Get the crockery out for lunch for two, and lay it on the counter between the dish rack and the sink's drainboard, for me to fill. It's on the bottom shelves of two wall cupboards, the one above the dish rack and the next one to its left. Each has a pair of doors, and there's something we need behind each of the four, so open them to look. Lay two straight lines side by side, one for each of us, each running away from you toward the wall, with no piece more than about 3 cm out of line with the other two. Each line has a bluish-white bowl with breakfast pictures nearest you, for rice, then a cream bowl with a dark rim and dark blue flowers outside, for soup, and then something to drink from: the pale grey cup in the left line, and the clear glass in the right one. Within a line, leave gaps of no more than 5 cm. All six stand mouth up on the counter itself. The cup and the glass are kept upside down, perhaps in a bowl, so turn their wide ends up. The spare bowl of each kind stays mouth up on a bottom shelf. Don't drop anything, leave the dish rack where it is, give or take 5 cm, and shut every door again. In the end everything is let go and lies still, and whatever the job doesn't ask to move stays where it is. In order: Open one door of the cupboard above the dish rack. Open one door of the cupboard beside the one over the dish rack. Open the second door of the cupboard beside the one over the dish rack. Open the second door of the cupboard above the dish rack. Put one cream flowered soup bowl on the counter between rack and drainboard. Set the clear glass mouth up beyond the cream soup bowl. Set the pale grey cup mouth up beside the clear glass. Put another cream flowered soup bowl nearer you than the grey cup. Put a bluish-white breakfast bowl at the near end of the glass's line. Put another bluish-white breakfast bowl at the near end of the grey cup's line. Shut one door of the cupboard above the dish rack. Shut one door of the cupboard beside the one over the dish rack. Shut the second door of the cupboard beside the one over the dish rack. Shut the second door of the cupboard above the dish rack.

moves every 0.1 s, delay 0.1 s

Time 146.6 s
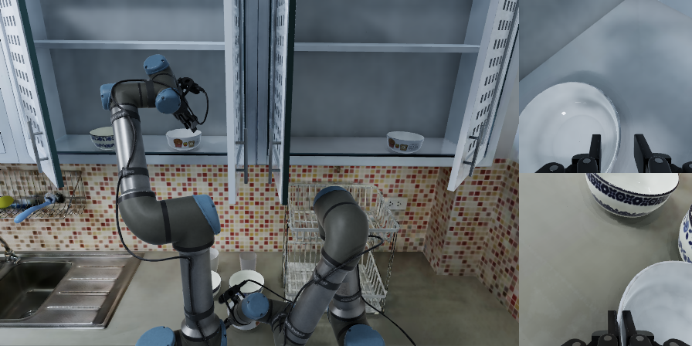C522 R474753510468573560574480564007 L436589583522579557577522440031

R501494498500500500524
R502489497500500499513
R501483496
R501484497
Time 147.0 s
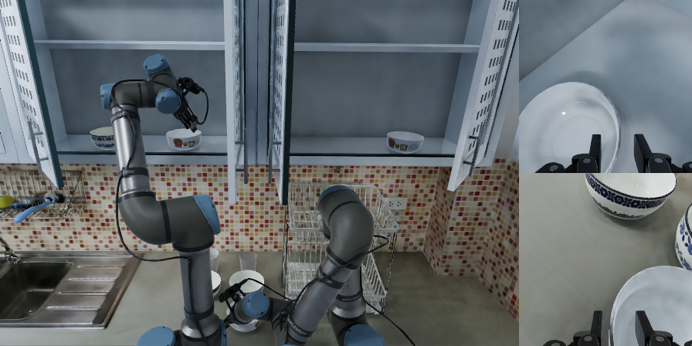C522 R475751510468573560574480564031 L436589583522579557577522440031

R501484496
R501484496
R501483496
R500486497
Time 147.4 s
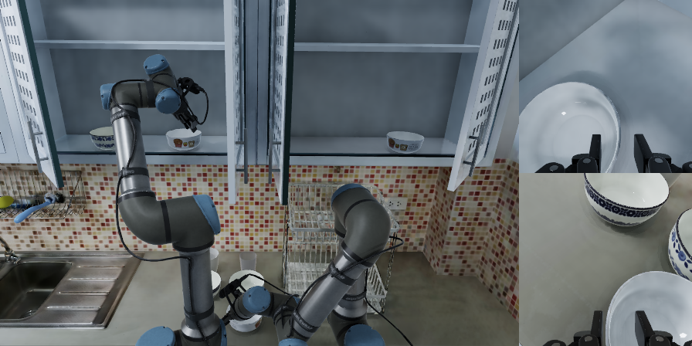C522 R475745508468573560574480564031 L436589583522579557577522440031

R500492498
R499498499
hold
hold
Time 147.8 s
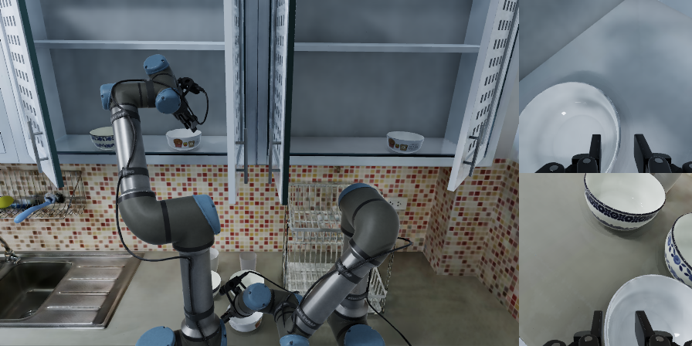C522 R475742508468573560574480564031 L436589583522579557577522440031

R498498499
R495494499500498503500
R490487499500497506500
R485480499500494509500
R481471499500493511500
R479463498501491514500
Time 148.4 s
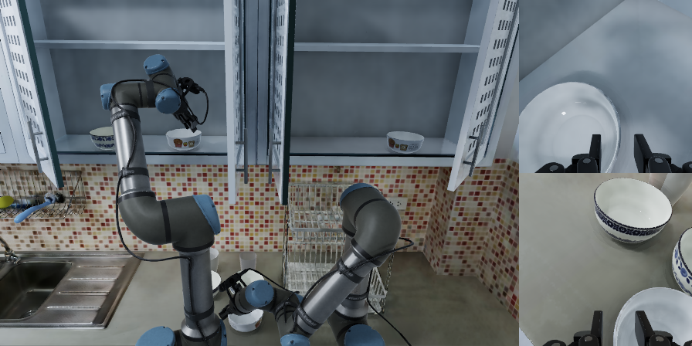C522 R471737507459570558573486567031 L436589583522579557577522440031

R479454499502490517500
R480446499503489519500
R482437500505488521500
R487430500508488522500
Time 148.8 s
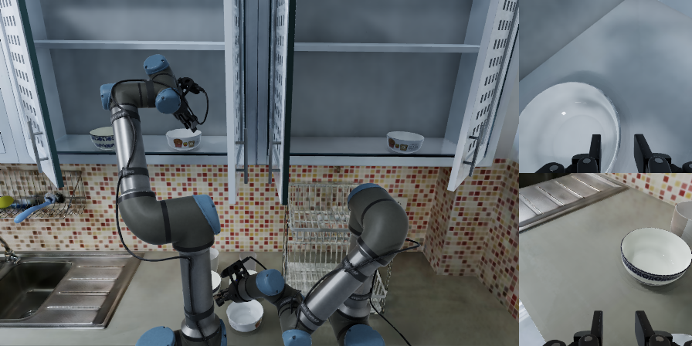C522 R464720506438558553565500576031 L436589583522579557577522440031

R493424500511489523500
R501420500512490524500
R509417500514491525500
R518416500516493525500
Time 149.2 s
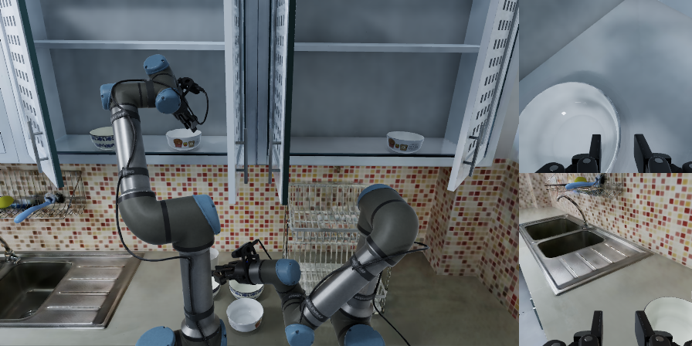C522 R461691506417529548552508585031 L436589583522579557577522440031

R526418499517495524500
R533421498518496524500
R539426498518498523500
R543433497518500521500
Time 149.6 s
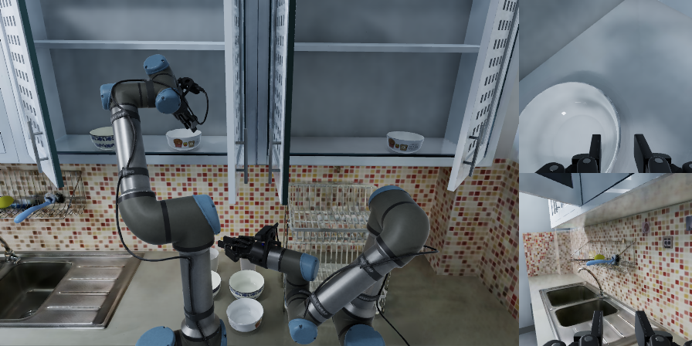C522 R471661506411492544544505590031 L436589583522579557577522440031

R545441496516502519500
R544450495515502518500
R541459495513503516500
R535469496511503513500
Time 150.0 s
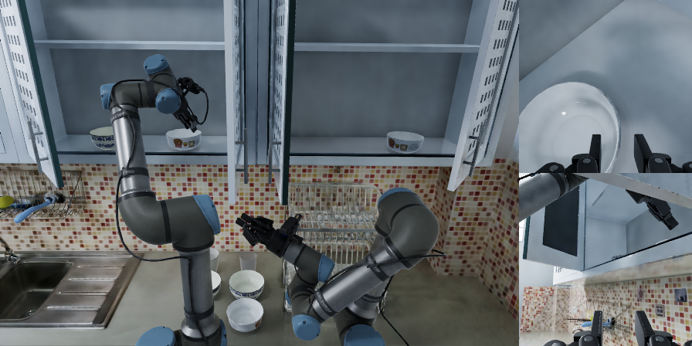C522 R487640505418461541545499589031 L436589583522579557577522440031

R527478497508503509500
R516488498505502505500
R507495499
R502499499
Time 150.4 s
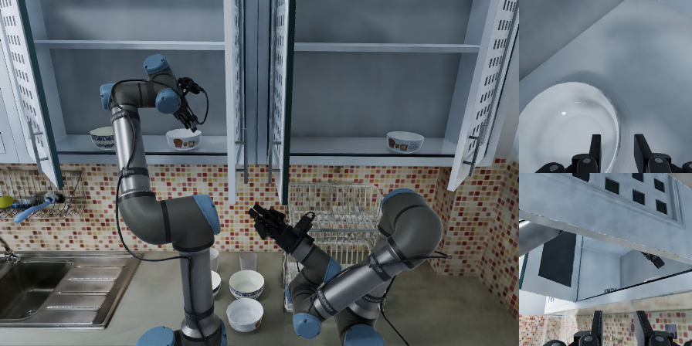C522 R496633505424449540548496588031 L436589583522579557577522440031

hold
hold
hold
hold
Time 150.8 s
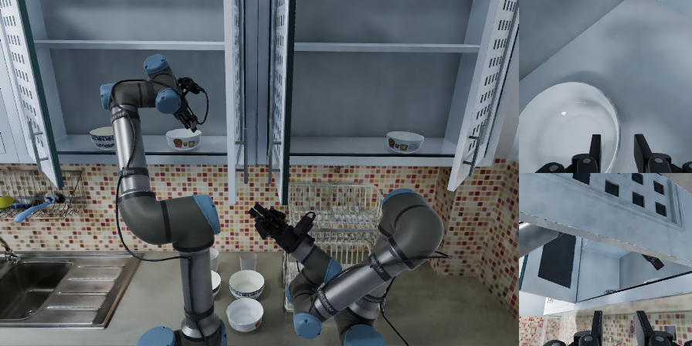C522 R496632505424449540548496587031 L436589583522579557577522440031

R498477491505499507500
R498428469514499523500
R504392451520501537500
R511407455516503535500
R509454477508502519500
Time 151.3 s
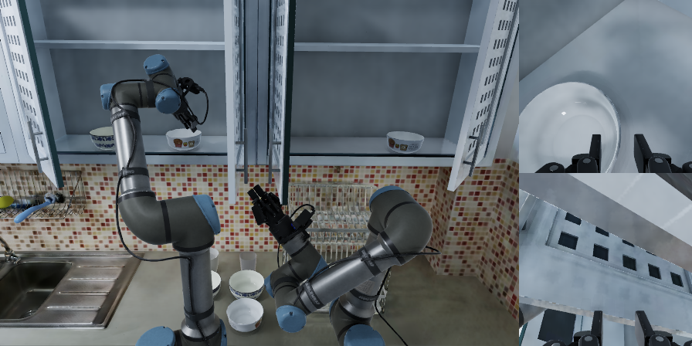C522 R497607493444423530550498587031 L436589583522579557577522440031

R503489494502501505500
hold
hold
hold
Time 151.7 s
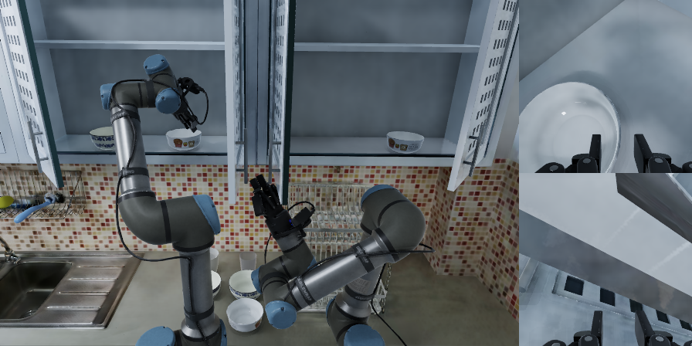C522 R499600490453416528551500586031 L436589583522579557577522440031

hold
L501508504
L503525513
L507541519
L508538517
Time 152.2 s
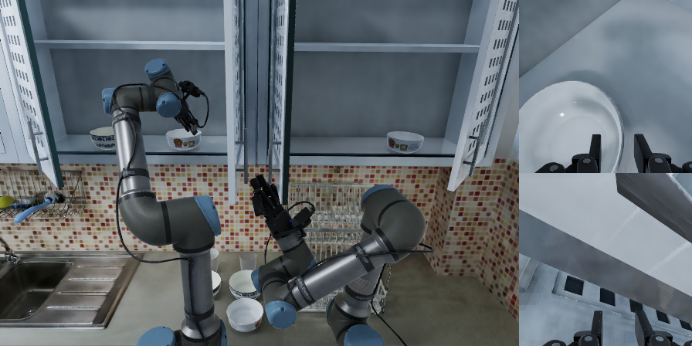C522 R499600490453416528551500586031 L436594586522579557577522440031

L505521508
L502505502
hold
hold
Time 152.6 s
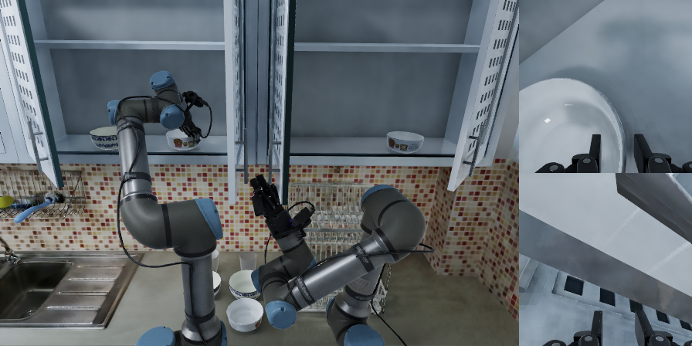C522 R499600490453416528551500586031 L437602590522579557577522440031

hold
L500499499500500500469
L500499499500500500469
L500499499500500500470
L500499499500500500485
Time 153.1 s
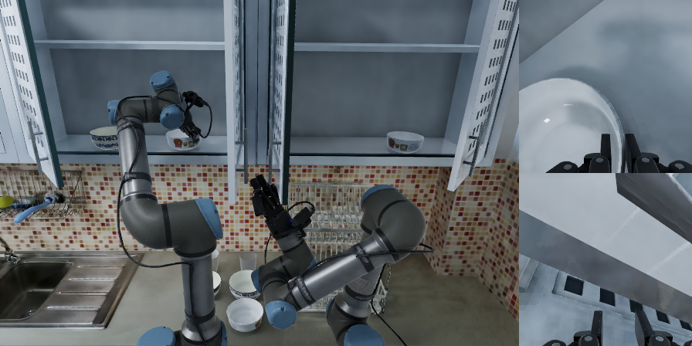C522 R499600490453416528551500586031 L437602590522579557577522440011

L500499500500500500495
L500500500500500500495
L500494500500500500495
L500489501
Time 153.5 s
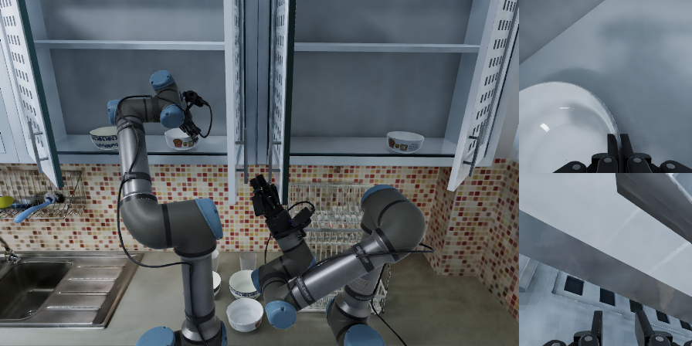C522 R499600490453416528551500586031 L438601589522579557577522440006

L500484501
L499486502
L500485501
L500485501
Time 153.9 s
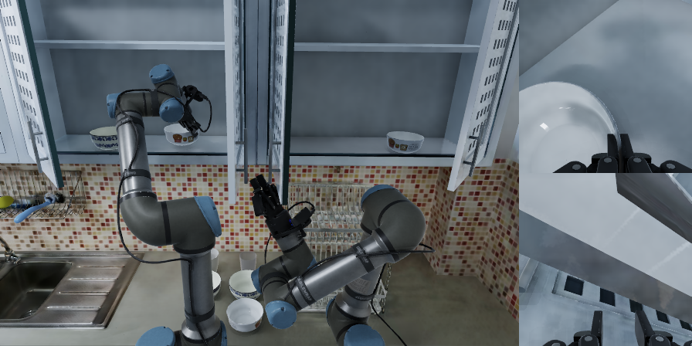C522 R499600490453416528551500586031 L437596590522579557577522440006

L500490501
L500496501
hold
hold
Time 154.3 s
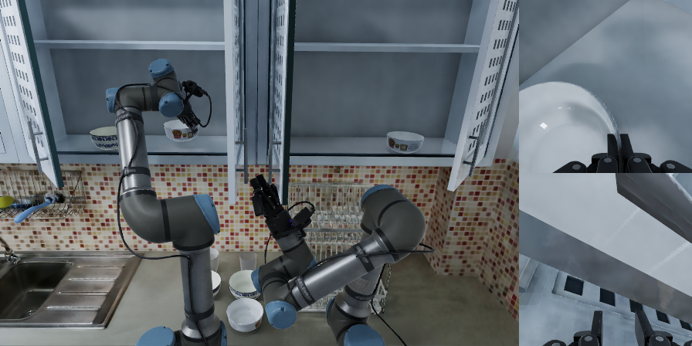C522 R499600490453416528551500586031 L437592590522579557577522440006

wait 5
L500499496500499500495
L502497485500496499495
L504493468500491498495
L506489450501486497495
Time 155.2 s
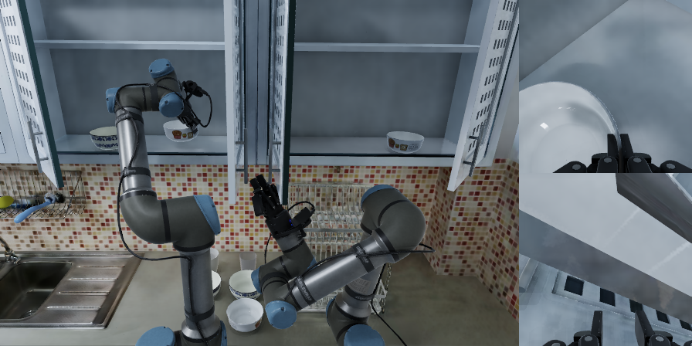C522 R499600490453416528551500586031 L438592587521579558579521442006

L507489435502482496495
L507493422503478495495
L507498413504476494495
L507505407505474493495
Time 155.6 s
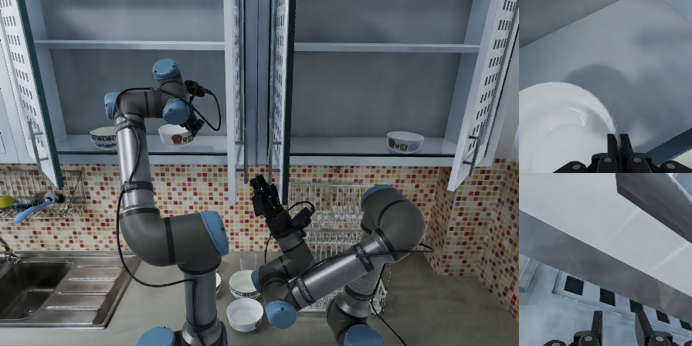C522 R499600490453416528551500586031 L441589563511577563591518463006

L506514405506473492495
L504523406508472490495
L501530409509472490495
L499537416510473489495
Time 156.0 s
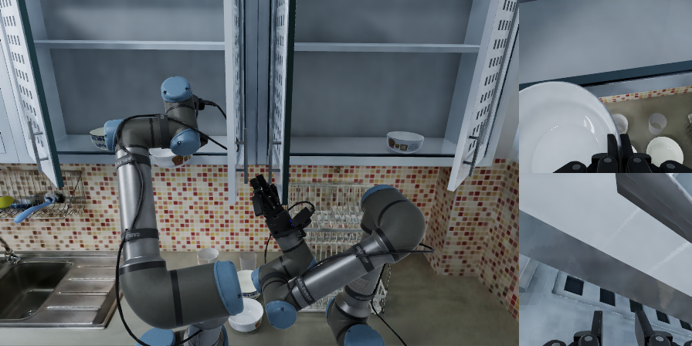C522 R499600490453416528551500586031 L444595529495571571600509498006

L497541424510475489495
L496542435510478489495
L495540446510480491495
L495536458509484492495
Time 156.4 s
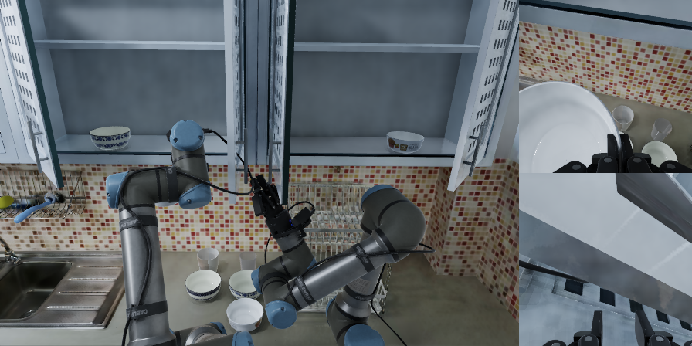C522 R499600490453416528551500586031 L445609502481563576596495529006

L495529470507488494495
L497518483504493496495
L498508493502497498495
L500502498
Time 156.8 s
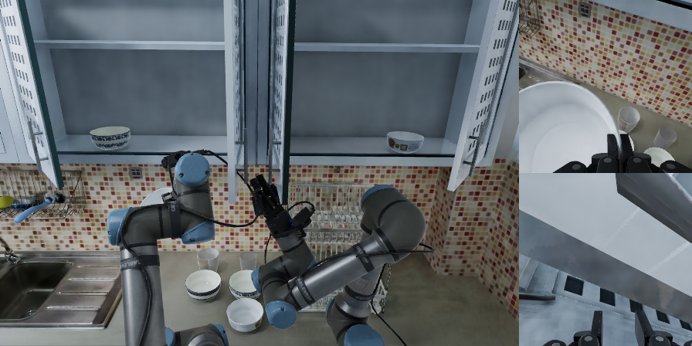C522 R499600490453416528551500586031 L443618492474558577590485541006

hold
hold
hold
L498504506499499499495
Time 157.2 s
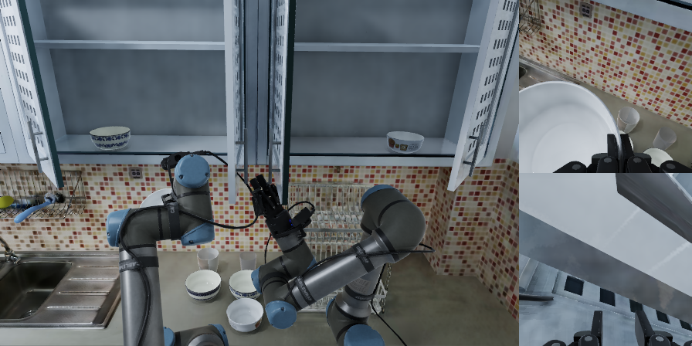C522 R499600490453416528551500586031 L443619492474558577590485541006

L492514522496497497495
L486531546492495494495
L482552568487492491495
L485574582484488490495
L492597587481486491495
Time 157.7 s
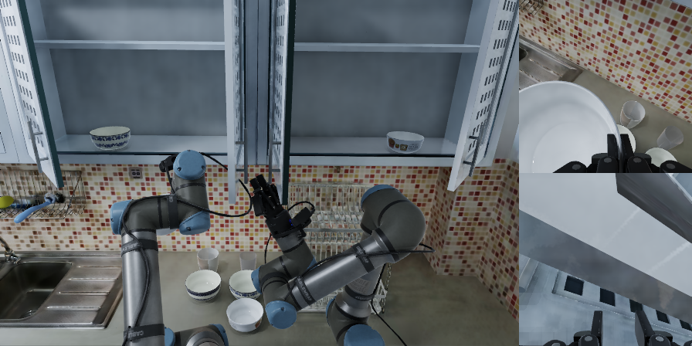C522 R499600490453416528551500586031 L438632509474568569585482549006

L501617582480484495495
L511633570479483498495
L520643551481483503495
L523646530483484506495
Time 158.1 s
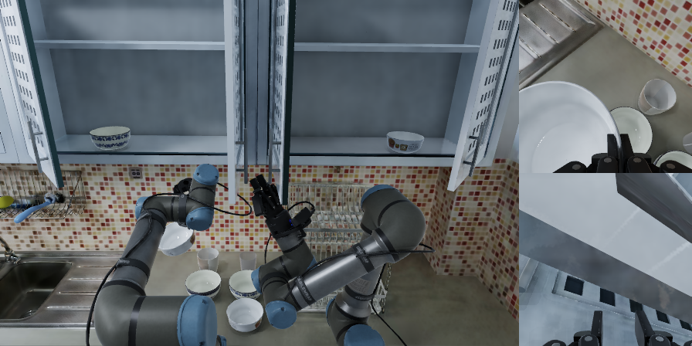C522 R499600490453416528551500586031 L438674537468584544572491569006

L523640509486486510495
L519627492489488512495
L515609480492491513495
L509587475495493512495
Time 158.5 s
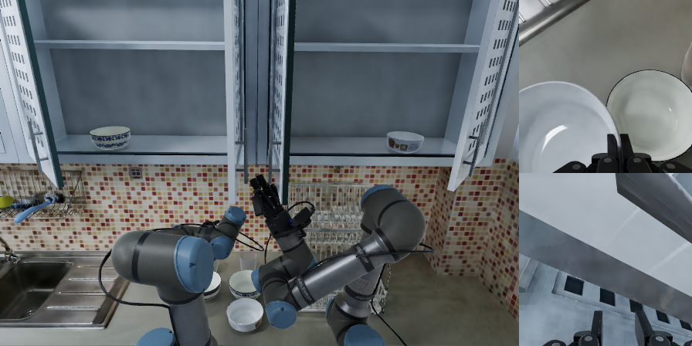C522 R499600490453416528551500586031 L445724540452585522558512580006

L505563476497495510495
L501538483498497507495
L500516492499499503495
L499504498
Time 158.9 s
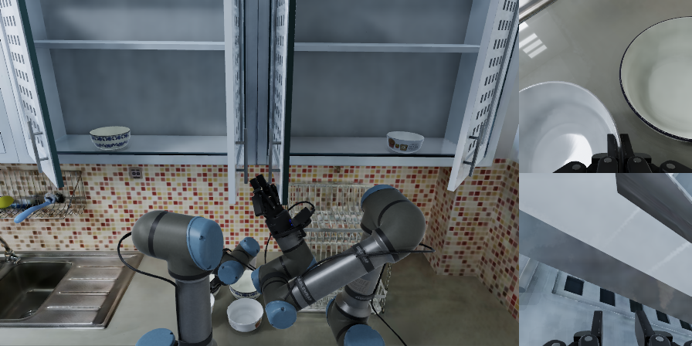C522 R499600490453416528551500586031 L448745533442580515552522583006

hold
hold
hold
L500509500
L501526500501500500495
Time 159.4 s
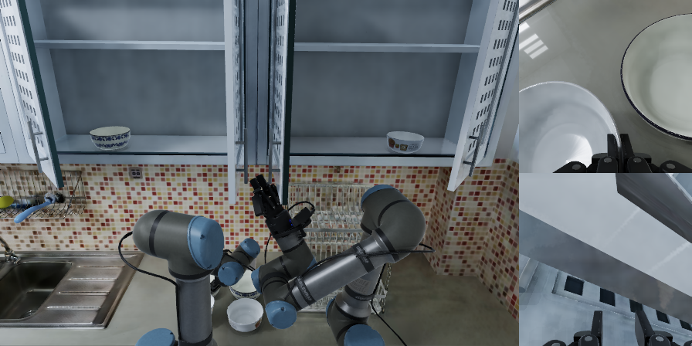C522 R499600490453416528551500586031 L448746533442580515552522583006

L500533499
L500522499
L499506500
hold
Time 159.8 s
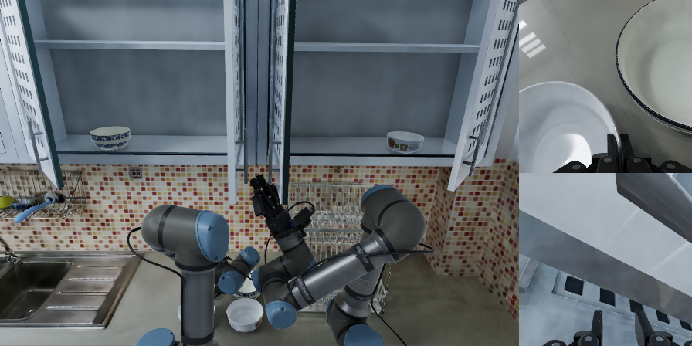C522 R499600490453416528551500586031 L448754533442580516552521583006

hold
hold
L500500500501500500526
L500500500501500500526
L501494500500500500526
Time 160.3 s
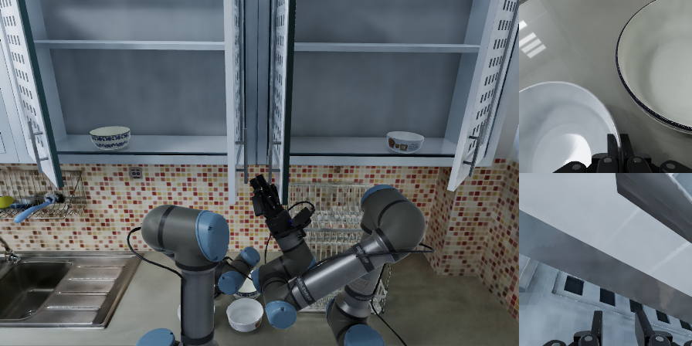C522 R499600490453416528551500586031 L448754533442580516552521583011

L503488499499500500515
L504483499
L504484499
L504484499
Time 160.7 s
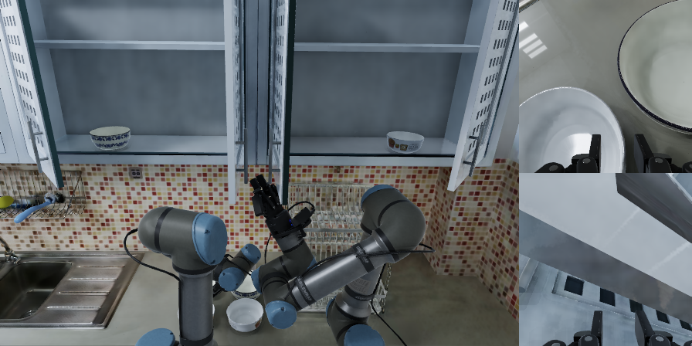C522 R499600490453416528551500586031 L448750532442580516552522583032

L504484499
L505484499
L504486499
L503492500
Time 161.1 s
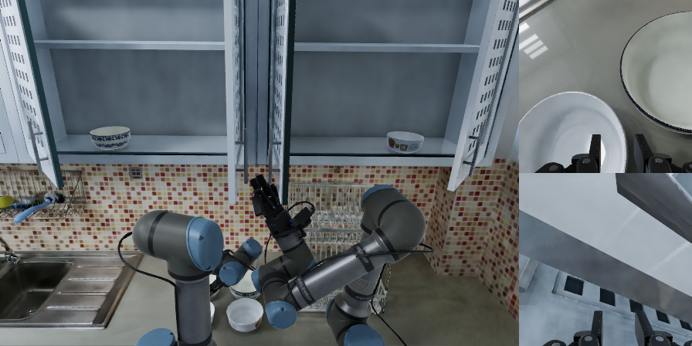C522 R499600490453416528551500586031 L449744532442580516552522583032

L501497500
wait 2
L502500501
L504499504502500498500
L507499508504501497500
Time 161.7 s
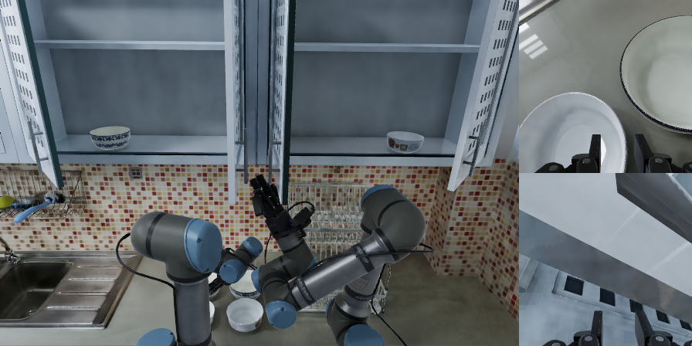C522 R499600490453416528551500586031 L450743532442580516552521583032

L511498513506502495500
L514498515507503493500
L518496519508503491500
L520494522510504490500
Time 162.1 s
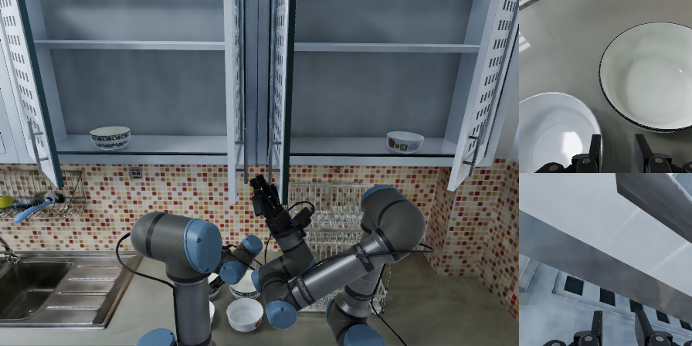C522 R499600490453416528551500586031 L454742537448582524555511583032

L523490526512505490500
L526486528513506489500
L529482529514507488500
L531477530516508487500
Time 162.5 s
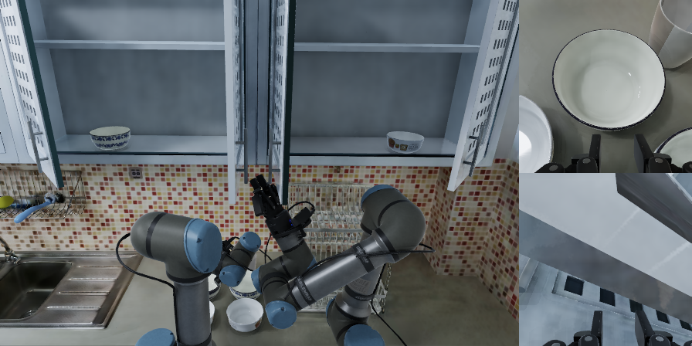C522 R499600490453416528551500586031 L463738548461583540560490579032

L531470531518509487500
L532465530519510488500
L532459528521511488500
L532454524522512489500
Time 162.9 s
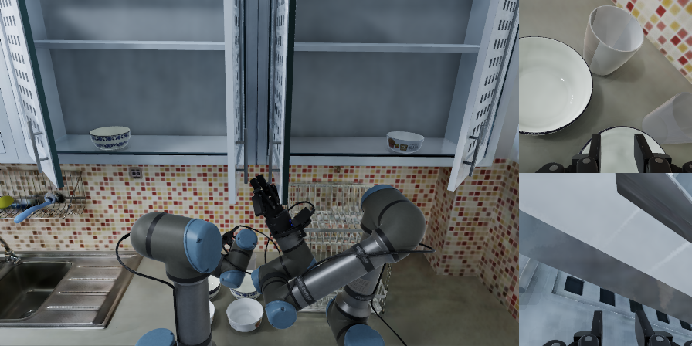C522 R499600490453416528551500586031 L474726560479575563565463566032

L531448520523512489500
L530444516523512490500
L528440510524512491500
L526437504525512492500
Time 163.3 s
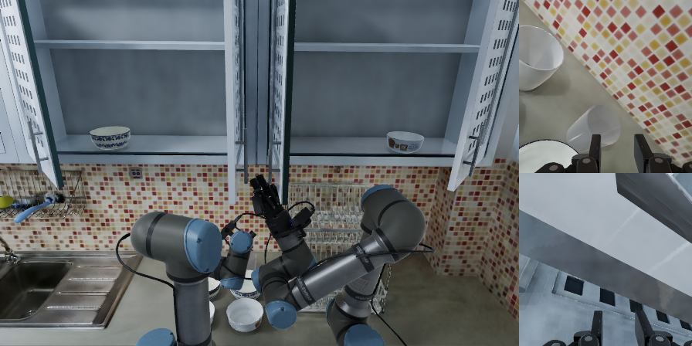C522 R499600490453416528551500586031 L485706568499554584567438540032

L523435498526512493500
L521434492526512494500
L518436486526511495500
L515438481525510496500
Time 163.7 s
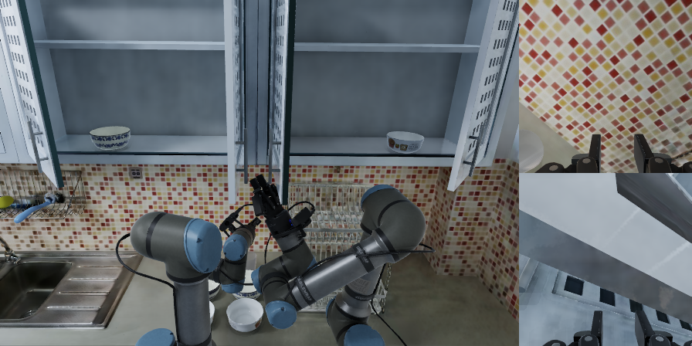C522 R499600490453416528551500586031 L494682567516522596565425507032

L512441476525509497500
L510446472524508498500
L507449469524507498500
L505455468522507498500
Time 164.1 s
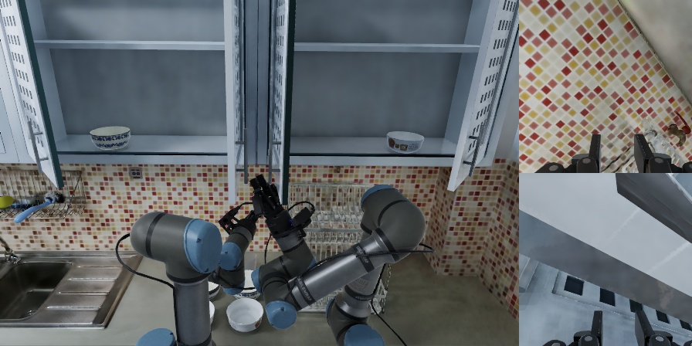C522 R499600490453416528551500586031 L499660558527490596562426475032

L504460468520506499500
L502466469518504500500
L501471471516503500500
L500477474514503500500
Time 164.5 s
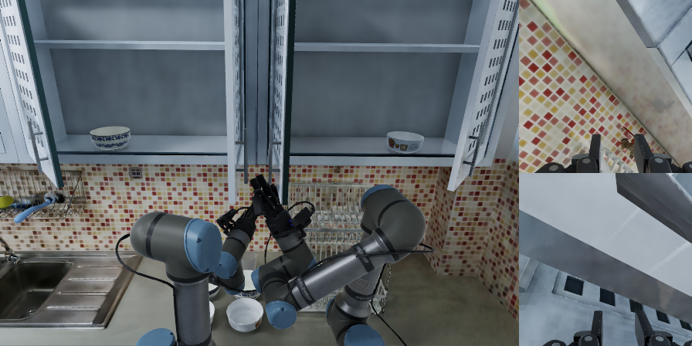C522 R499600490453416528551500586031 L500645547533466588560435453032

L500482479511502500500
L500488484508501500500
L500493490504500500500
L500498495
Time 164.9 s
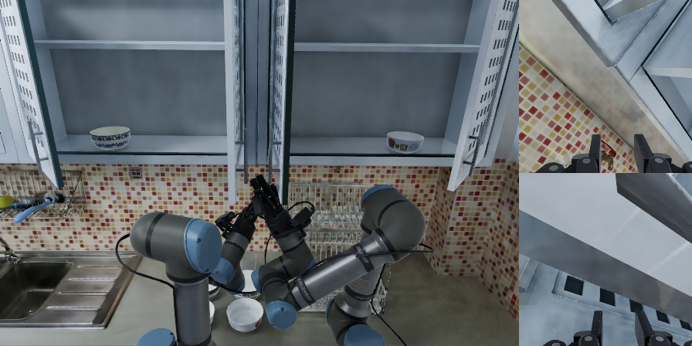C522 R499600490453416528551500586031 L501639540535455582559442443032

hold
hold
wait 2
L499492499504501499500
L499471495512501496500
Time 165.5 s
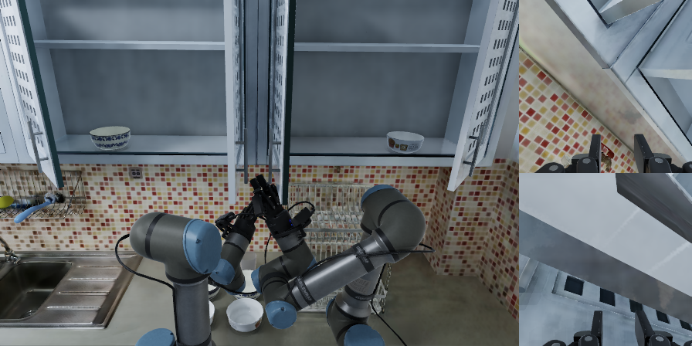C522 R499600490453416528551500586031 L501638539535454582559443442032

L497444488524502493500
L495427478534502491500
L492425467541502491500
L491436460542501492500
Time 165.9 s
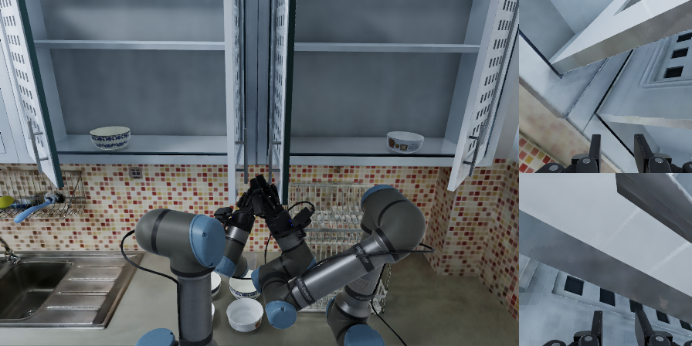C522 R499600490453416528551500586031 L500618533533428562553460425032

L491453458540500493500
L493470464533500495500
L496485476522500497500
L498494490510500499500
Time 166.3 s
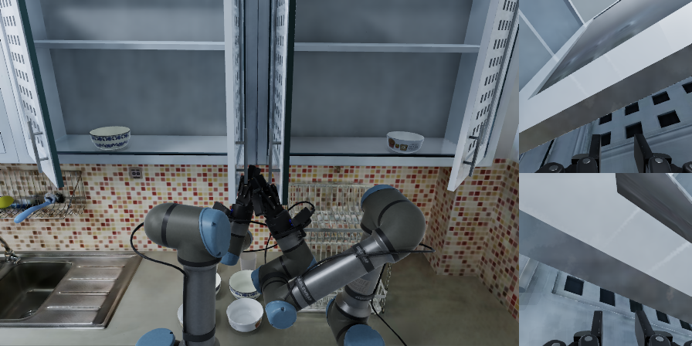C522 R499600490453416528551500586031 L497602519528406521552496414032

L500499498
hold
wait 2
R506500500500500501500 L495500500
R512500500501501501500 L491500499500499500500
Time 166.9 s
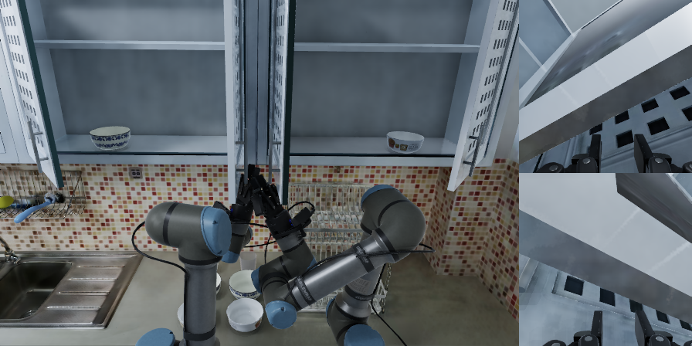C522 R499600490453416528551500586031 L497601517527405516552500414032

R517500500501502502500 L487500499
R517500500501503501500 L488500498500498500500
R517500500501502502500 L487500498
R516500500501502501500 L488500498500498499500
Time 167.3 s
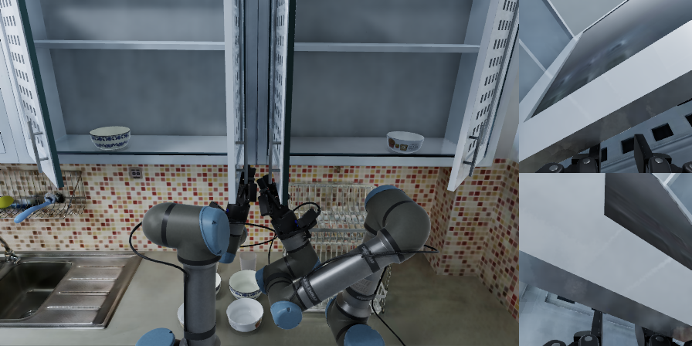C522 R504600490455415528553500585031 L493601517527405517553500415032

R516500500502503502500 L487499498500497499500
R517500501502505502500 L488499498500496499500
R517500502502506502500 L487499497501496500500
R517500502502506502500 L487500497501496499500
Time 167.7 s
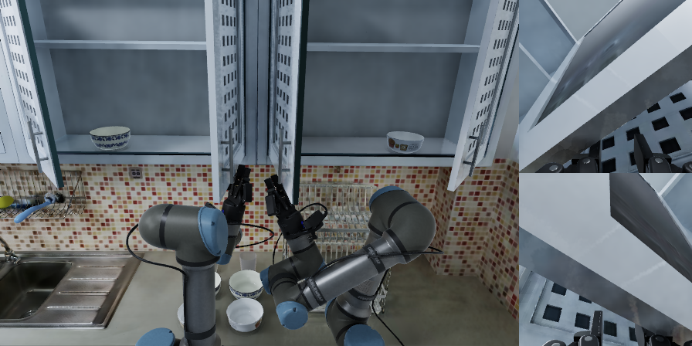C522 R510600491459413528557500582031 L489601516526405518556500417032

R516500502502506502500 L487500497501496499500
R516500501502506502500 L488500497500496499500
R517500502502508502500 L486499497500496500500
R517500503501509502500 L484500498500495500500
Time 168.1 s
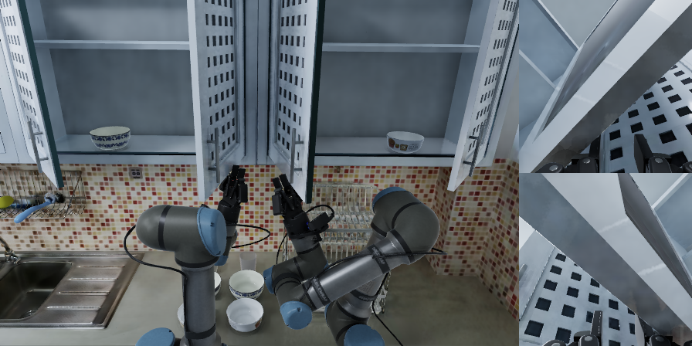C522 R516600491463412529563500578031 L484601515524405518560500420031

R516501504501509502500 L483500499500495500500
R516500504502509502500 L484500499500495499500
R514501503502508501500 L486499499500496499500
R514500504502509501500 L486500500500496500500
